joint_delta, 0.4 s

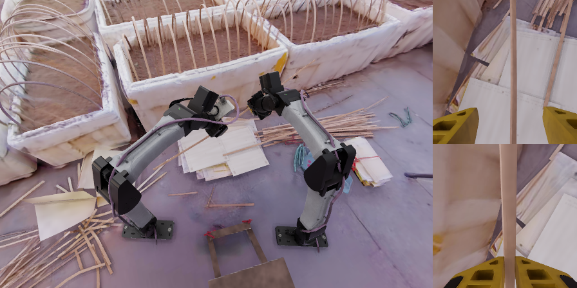R joints 23 115 115 -50 -3 71, 484 -96 236, 57 29 -77, -53 -58 -62, 7. L joints -35 96 94 -46 2 16, 369 46 262, 54 -41 -74, -74 -65 -17, 50. Camera -90 45 832, 53 1 -85, 4 -100 2

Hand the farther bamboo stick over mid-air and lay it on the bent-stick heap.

R498479491511508497493 L497504502510508501499
